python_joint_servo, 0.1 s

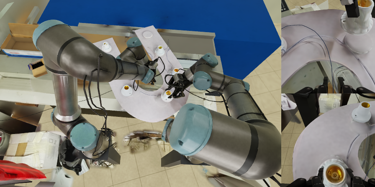R joints 70 -105 138 -104 -66 50, 299 -130 103, -15 48 -87, 96 29 0, 44. L joints 52 -68 119 -144 -120 -98, 414 -39 40, -26 -43 -87, -86 51 1, 21. Camera -144 39 942, 46 0 -89, 5 -100 2
right.servo_j([1.230, -1.829, 2.413, -1.823, -1.155, 0.865])
right.gripper.move(0.044)
left.servo_j([0.914, -1.191, 2.072, -2.517, -2.091, -1.706])
left.gripper.move(0.021)

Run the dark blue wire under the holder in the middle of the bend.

right.gripper.move(0.003)
left.servo_j([0.913, -1.177, 2.076, -2.536, -2.091, -1.706])
